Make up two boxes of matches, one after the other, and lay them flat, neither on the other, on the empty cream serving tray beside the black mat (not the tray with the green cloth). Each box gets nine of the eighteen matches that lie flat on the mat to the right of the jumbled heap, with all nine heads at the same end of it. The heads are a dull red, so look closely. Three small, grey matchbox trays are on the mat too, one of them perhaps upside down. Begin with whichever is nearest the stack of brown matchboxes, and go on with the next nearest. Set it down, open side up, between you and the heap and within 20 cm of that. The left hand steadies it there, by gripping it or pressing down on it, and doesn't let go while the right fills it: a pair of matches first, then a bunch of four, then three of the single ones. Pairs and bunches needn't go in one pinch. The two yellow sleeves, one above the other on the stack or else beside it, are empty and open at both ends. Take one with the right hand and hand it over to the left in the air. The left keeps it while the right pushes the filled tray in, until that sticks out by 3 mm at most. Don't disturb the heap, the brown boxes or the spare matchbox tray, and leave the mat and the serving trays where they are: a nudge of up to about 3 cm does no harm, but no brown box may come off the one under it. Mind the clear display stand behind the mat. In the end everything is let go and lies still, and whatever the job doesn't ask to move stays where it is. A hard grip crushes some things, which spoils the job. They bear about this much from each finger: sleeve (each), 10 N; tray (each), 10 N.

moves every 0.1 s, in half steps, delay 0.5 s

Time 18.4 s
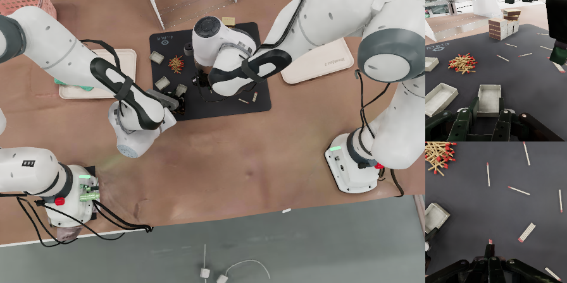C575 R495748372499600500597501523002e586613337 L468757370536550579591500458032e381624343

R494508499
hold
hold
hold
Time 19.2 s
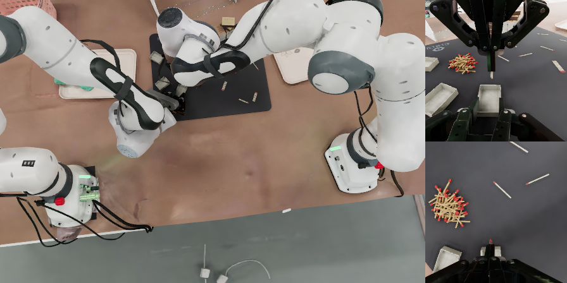C575 R473750380501600500591500458002e570628338 L468757370536550579591500458032e381624343

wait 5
R491512483
R484526464 L500500500
R479532459
R481528471
R491512493
R496506499
R498502500500502502514
R498502500500502502507
R503486504
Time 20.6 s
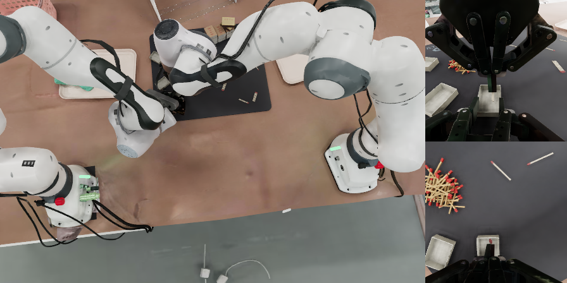C575 R471755373501600500591499459002e568630337 L468757370536550579591500458032e381624343

R505470507
R539460502500498500500
R568464495500496500500
R605482486500494500515
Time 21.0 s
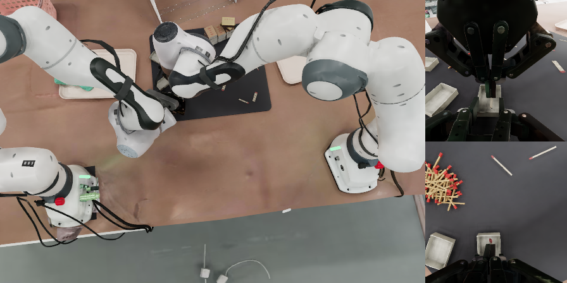C575 R470756372501600500591500458009e568630336 L468757370536550579591500458032e381624343

R622496479500492502515
R631506473498490502511
R627502474499490504500
R626498476500492502500
